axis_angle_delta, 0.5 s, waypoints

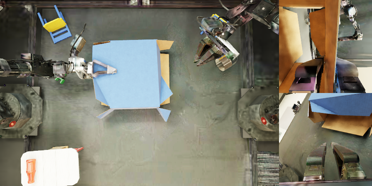R 166 -197 132, -61 57 -55, 80 45 -40, 9. L 133 86 143, 2 -100 0, 1 0 100, 3. Camera -11 -10 848, 10 1 -99, 1 -100 -1

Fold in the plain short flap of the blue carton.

right position: 8.0 2.1 -1.0; rotation: -0.33 -0.94 0.05 13.8; gripper: 0.0
left position: 0.0 0.0 0.0; rotation: 0.16 -0.58 -0.80 0.4; gripper: 0.0
